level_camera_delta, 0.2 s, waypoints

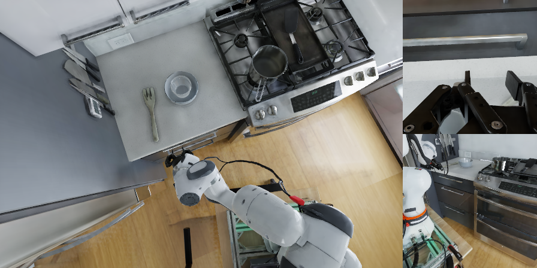R -123 991 101, -21 78 60, -95 -1 -31, 50. Camera 1017, -1 98 18, 100 1 0

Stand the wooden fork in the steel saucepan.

R484442511502505499499
